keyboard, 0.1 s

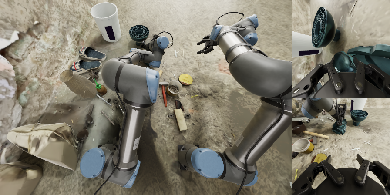R 386 601 663, -70 71 12, 17 0 99, 88. L -22 699 754, -42 72 56, 66 66 -36, 67. Camera 769, 0 92 40, 100 0 0

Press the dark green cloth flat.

L> a3 w2 x1
